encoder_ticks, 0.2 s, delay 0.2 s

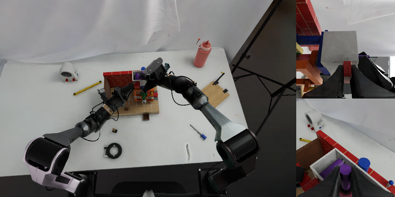R joints 29 101 -79 50 23 -58, 429 -1 266, 58 64 -50, 74 -67 0, 13. L joints -22 99 -37 22 -58 -102, 384 63 233, 75 -66 -1, 0 -2 100, 8. Camera -7 -10 940, 42 0 -91, -3 -100 -1
2383,3200,1148,2614,2310,1387,13,1792,3174,1629,2297,1386,886,8

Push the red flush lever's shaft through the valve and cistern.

2383,3200,1147,2612,2312,1391,0,1788,3163,1641,2299,1383,884,0
